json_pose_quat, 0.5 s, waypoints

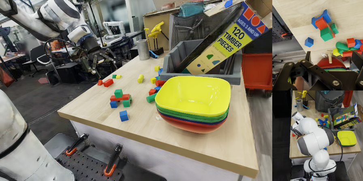R 396 -2 154, -13 -52 -85, 97 -25 0, 88. Camera -24 -416 356, 72 50 -48, 47 -86 -19
{"arm": {"position": [0.396, -0.002, 0.154], "rotation": [0.171, 0.761, 0.586, -0.219], "gripper": 0.088}}

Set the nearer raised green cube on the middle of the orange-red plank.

{"done": true}
